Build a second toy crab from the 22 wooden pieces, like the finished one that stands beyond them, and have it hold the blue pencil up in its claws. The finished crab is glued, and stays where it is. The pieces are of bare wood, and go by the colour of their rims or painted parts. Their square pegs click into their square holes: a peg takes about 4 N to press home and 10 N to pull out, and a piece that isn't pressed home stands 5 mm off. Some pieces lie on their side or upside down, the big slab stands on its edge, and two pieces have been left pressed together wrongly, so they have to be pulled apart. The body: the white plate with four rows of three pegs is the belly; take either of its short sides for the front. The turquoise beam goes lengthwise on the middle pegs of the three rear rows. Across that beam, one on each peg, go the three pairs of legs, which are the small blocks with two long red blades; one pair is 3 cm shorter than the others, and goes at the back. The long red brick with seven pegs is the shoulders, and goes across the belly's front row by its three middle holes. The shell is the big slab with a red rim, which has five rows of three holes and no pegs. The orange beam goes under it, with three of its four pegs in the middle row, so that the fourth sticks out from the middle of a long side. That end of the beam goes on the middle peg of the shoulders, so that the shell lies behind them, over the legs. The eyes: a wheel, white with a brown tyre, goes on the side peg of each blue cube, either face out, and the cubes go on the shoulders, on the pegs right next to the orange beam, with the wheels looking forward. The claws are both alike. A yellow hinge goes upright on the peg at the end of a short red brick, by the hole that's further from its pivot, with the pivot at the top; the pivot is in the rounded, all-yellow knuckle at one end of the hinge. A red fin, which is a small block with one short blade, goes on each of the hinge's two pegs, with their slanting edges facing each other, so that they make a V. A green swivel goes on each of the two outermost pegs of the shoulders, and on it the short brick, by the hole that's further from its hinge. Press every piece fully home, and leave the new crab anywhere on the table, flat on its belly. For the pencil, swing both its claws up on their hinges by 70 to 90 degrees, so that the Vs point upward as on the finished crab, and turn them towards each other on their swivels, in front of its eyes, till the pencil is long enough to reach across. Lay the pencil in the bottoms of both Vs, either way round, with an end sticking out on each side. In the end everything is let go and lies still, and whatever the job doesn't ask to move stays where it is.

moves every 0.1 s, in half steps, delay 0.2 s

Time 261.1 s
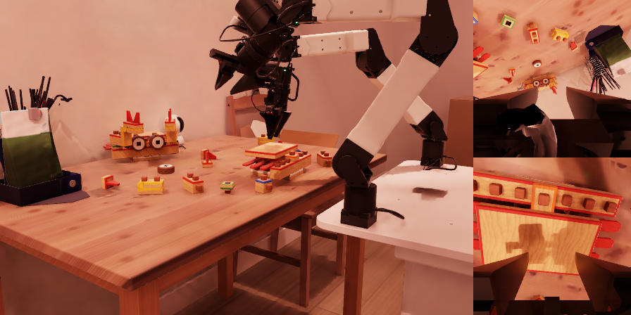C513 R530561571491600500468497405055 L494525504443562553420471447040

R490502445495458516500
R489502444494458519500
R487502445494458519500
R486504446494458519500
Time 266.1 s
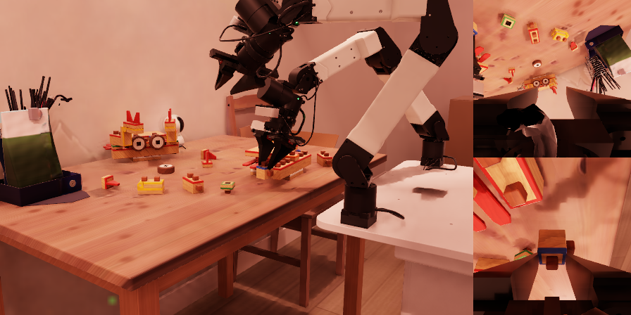C513 R523570536463588471565502424031 L494525504443562553420471447040

R549428581504504495490
R551434584502504496490
R548450574502504496490
R542462566
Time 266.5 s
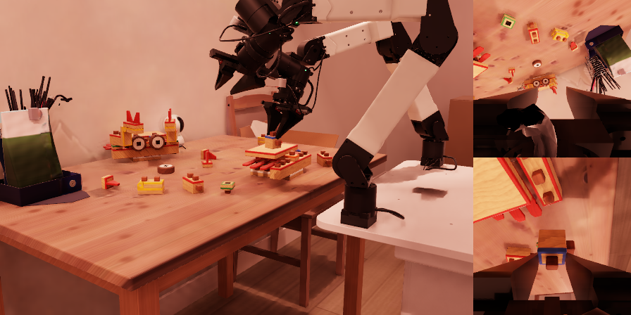C513 R530555551464590474561502421031 L494525504443562553420471447040

R539468558500502497490
R526478536
R526480536
R535482549499500498490
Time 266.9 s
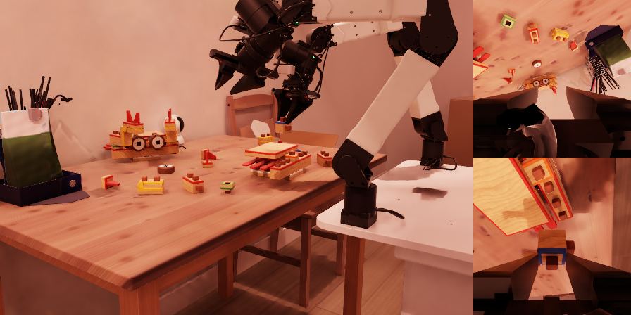C513 R537549563464590477558502419031 L494525504443562553420471447040

R540476565502502499490
R525480538
R526488536500500500490
R535490549497502500490
